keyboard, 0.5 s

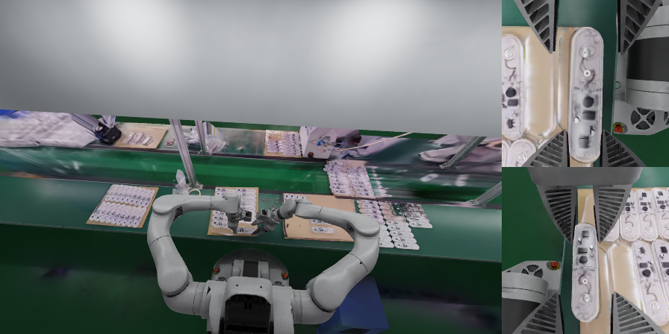R 34 1171 524, -58 82 2, 4 0 100, 54. L -72 1186 529, 0 100 1, -4 1 -100, 34. Camera 1255, 1 76 65, 100 -2 0

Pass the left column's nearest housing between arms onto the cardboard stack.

R> a6 f11 w1 z2 L> x9
